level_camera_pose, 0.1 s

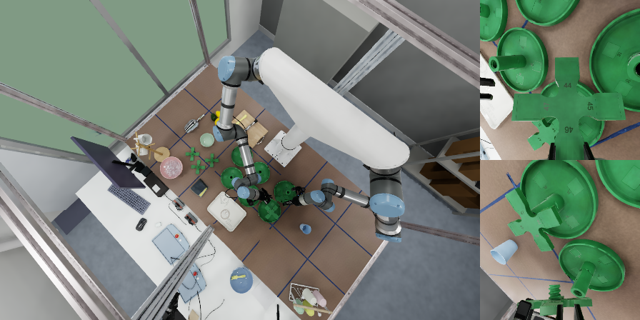R 240 1274 -70, 72 68 -13, -26 44 86, 16. L 361 1288 -124, -45 86 -24, 88 47 5, 33. Camera 1503, 0 98 17, 100 0 0
R560818232572568487474544586016 L590822219455586476588547505033

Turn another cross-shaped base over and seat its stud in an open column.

R573840241565576501476519595000 L607825230487599492590515541000
